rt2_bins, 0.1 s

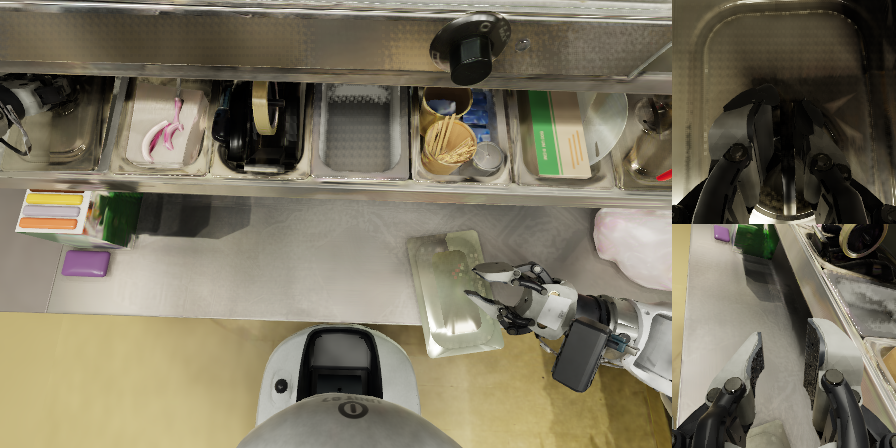R 282 -162 310, 30 95 -10, 88 -24 40, 28. L 600 500 284, 79 -4 -61, -2 -100 5, 9. Camera 239 24 762, 26 1 -97, 3 -100 0

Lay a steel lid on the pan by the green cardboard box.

0 128 128 128 128 128 128 197 130 128 125 128 128 128 255
